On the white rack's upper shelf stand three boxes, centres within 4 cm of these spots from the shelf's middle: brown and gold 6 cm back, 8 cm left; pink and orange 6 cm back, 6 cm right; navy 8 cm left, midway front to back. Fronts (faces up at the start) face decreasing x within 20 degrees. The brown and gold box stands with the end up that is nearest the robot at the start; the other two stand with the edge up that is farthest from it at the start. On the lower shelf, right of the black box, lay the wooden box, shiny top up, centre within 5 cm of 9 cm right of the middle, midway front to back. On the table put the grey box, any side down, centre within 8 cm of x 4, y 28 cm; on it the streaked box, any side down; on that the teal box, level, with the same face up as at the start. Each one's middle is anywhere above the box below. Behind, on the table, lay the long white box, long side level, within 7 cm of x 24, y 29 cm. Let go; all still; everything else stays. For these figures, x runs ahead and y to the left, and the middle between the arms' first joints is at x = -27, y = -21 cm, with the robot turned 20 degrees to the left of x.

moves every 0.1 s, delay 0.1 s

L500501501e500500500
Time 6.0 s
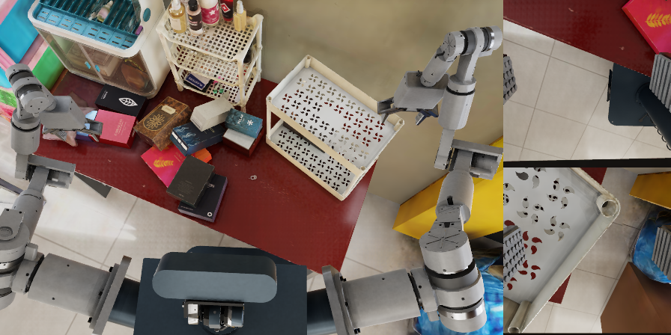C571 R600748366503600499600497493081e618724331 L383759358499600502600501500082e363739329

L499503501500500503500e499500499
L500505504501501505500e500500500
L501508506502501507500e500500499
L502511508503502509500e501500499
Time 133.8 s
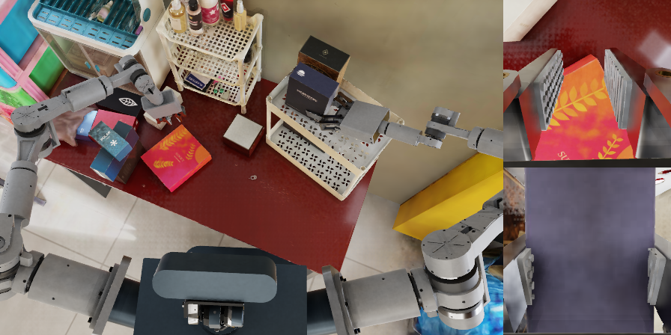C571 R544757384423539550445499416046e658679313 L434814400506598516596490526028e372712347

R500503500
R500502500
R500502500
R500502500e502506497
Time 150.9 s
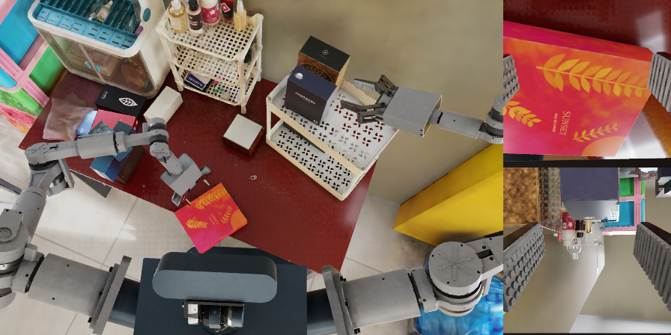C571 R559720373422537550446499416061e665645289 L460817338518598494570491571080e373732336

L532495574511514498500e535460531
L529487582514512499500e535459527
L527479586516510499500e533460522
L523473582516509499500e528464517
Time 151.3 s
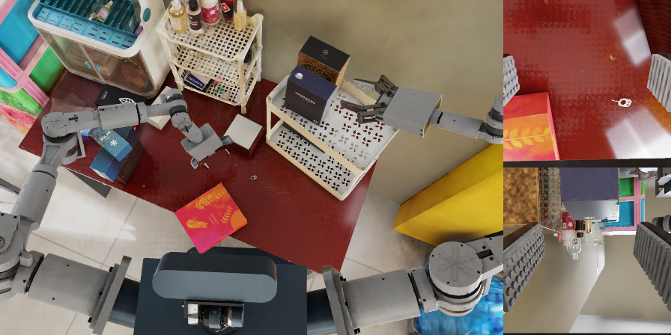C571 R559720373422537550446499416061e665645289 L474814369522597507582478552080e387717347

L518470572515507499500e523469512
L513473557512504499500e517475508
L507483534507502500500e510485504
L503493513503501500500e504494502
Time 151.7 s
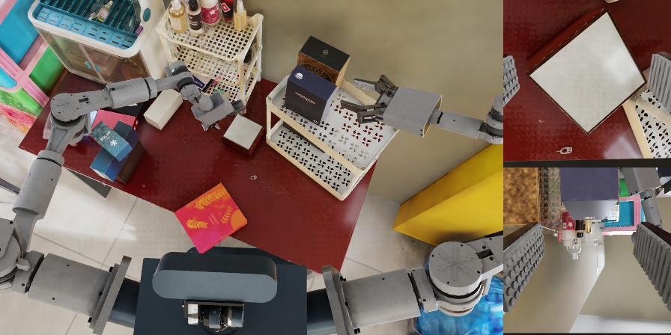C571 R559720373422537550446499416061e665645289 L483804396526594523585467540080e396705352

L501498503
hold
hold
hold
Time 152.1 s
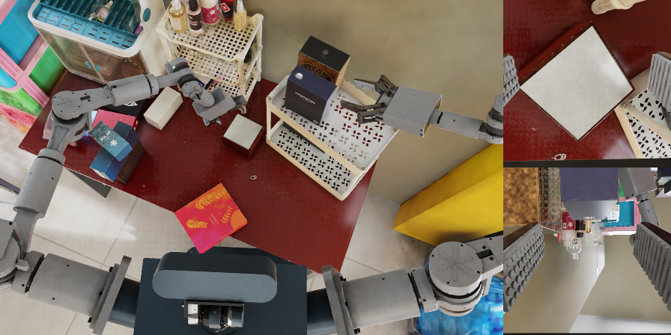C571 R559720373422537550446499416061e665645289 L484802398526593525586466539080e398704352

L503504505502503501500e507499500
L511510519506508503500e522498499
L516511532511512505500e533497498
L513505530510509504500e527497498
L504502512504504502500e512499499
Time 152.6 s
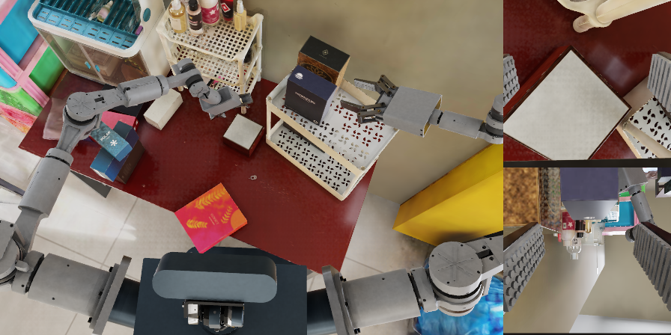C571 R559720373422537550446499416061e665645289 L488806407526591531591466524080e405703351

L501500502
hold
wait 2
R495505494498498501500e499502504
R482520477491494504500e496508515
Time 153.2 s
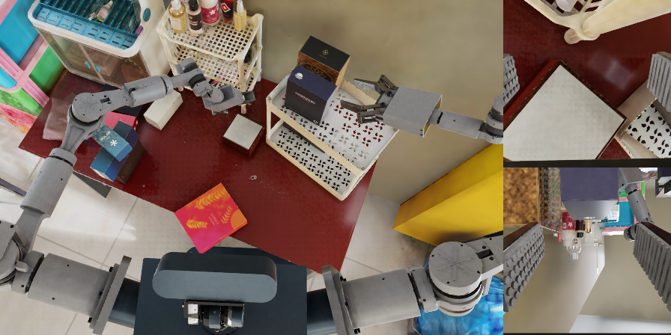C571 R559721373422537550446499416061e664646290 L490806409526591533592466521080e408703351

R466536454482490509500e492517529
R455542433475488513500e488527539
R449540416469487518500e484538546
R449529410465487522500e479549549
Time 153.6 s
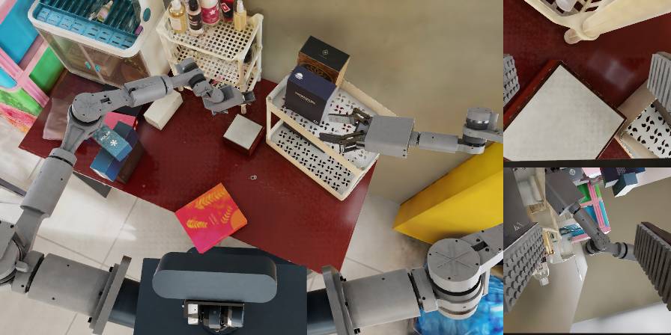C571 R543734351409533526463466414061e661655302 L490806409526591533592466521080e408703351

R455517416463491523500e475559546
R461506426463496524500e472566539
R469500441465500523500e470572531
R476500455466504521500e468574521
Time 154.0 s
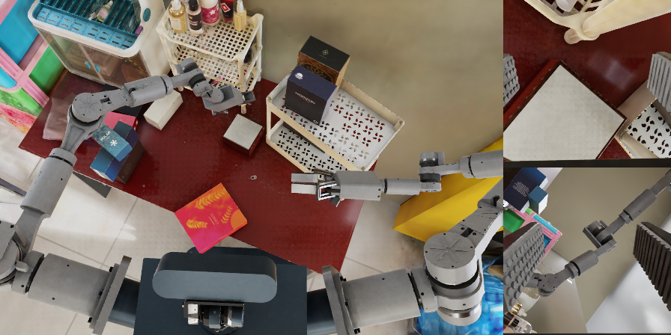C571 R523738318400503506495418443061e651679320 L490806409526591533592466521080e408703351

R481501468470507518500e468571512
R487508479474508512500e471562504
R491510485479507508500e474551499
R494510490484507506500e480540496
